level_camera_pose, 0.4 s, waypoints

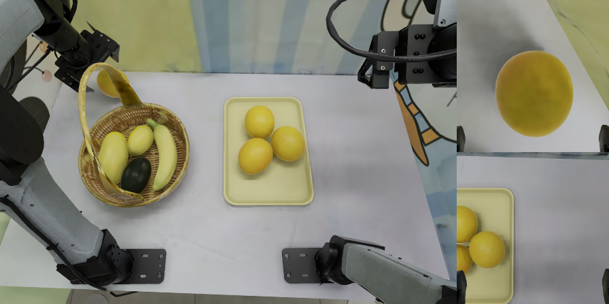R 252 285 246, -1 89 46, 100 0 1, 98. L -328 474 414, -3 97 25, 57 -18 80, 98. Camera 577, -1 92 38, 100 1 0
R563571312499589546600500501098 L418619353497597525557482580098

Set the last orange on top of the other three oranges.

R563570311498588548600501502098 L418619353497597524558482580098
